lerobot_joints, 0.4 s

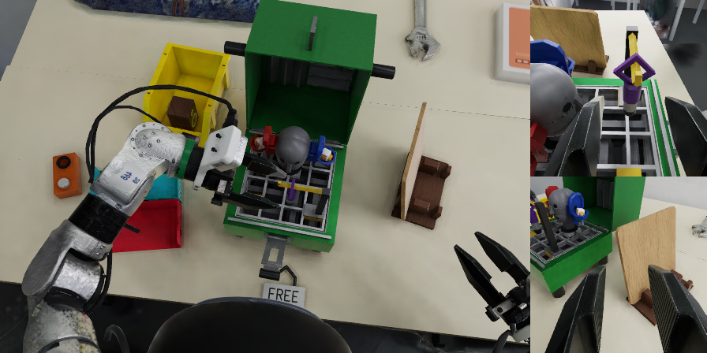R joints 35 -57 -37 -20 64 2 45, 232 -247 174, 81 56 -16, 57 -82 -1, 26. L joints -59 42 -32 16 -40 16 -70, 295 8 151, -9 -96 -28, -100 9 4, 41. Camera 81 -3 683, 40 4 -92, 11 -99 0
{"right_j1.pos": 34.6, "right_j2.pos": -56.8, "right_j3.pos": -37.0, "right_j4.pos": -20.4, "right_j5.pos": 63.9, "right_j6.pos": 2.2, "right_j7.pos": 44.5, "right_grip.pos": 32, "left_j1.pos": -58.8, "left_j2.pos": 42.5, "left_j3.pos": -31.9, "left_j4.pos": 16.3, "left_j5.pos": -40.0, "left_j6.pos": 16.2, "left_j7.pos": -70.2, "left_grip.pos": 51}

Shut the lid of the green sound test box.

{"right_j1.pos": 34.6, "right_j2.pos": -56.8, "right_j3.pos": -37.0, "right_j4.pos": -20.4, "right_j5.pos": 63.9, "right_j6.pos": 2.2, "right_j7.pos": 44.5, "right_grip.pos": 33, "left_j1.pos": -58.1, "left_j2.pos": 54.8, "left_j3.pos": -24.3, "left_j4.pos": 15.8, "left_j5.pos": -33.4, "left_j6.pos": 0.8, "left_j7.pos": -72.2, "left_grip.pos": 52}
